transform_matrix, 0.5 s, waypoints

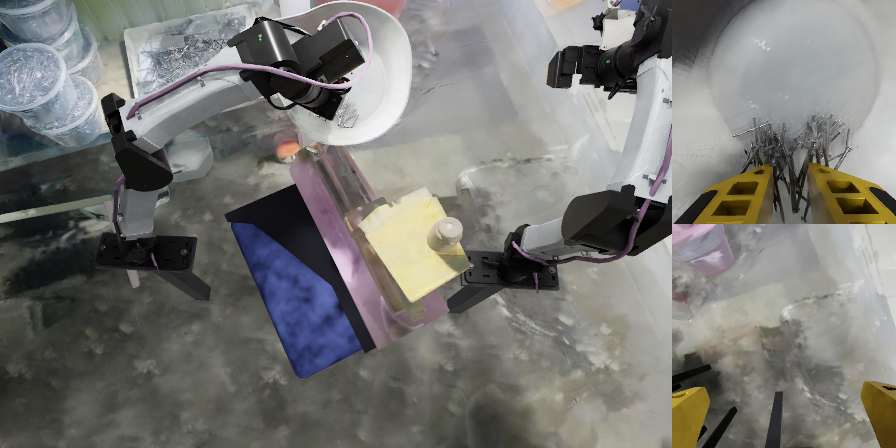R 279 -449 304, 45 -1 -89, -2 -100 0, 94. L 237 12 277, 48 -22 -85, -46 -89 -3, 20. Camera -262 -20 969, 34 1 -94, 5 -100 1
right matrix: 0.892 -0.017 0.451 0.279 -0.016 -1.000 -0.007 -0.449 0.451 -0.001 -0.892 0.304; gripper: 0.094
left matrix: 0.747 -0.457 0.483 0.237 -0.400 -0.889 -0.221 0.012 0.531 -0.028 -0.847 0.277; gripper: 0.020

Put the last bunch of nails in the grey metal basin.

left matrix: 0.739 -0.480 0.473 0.243 -0.409 -0.877 -0.251 -0.005 0.535 -0.008 -0.845 0.263; gripper: 0.000
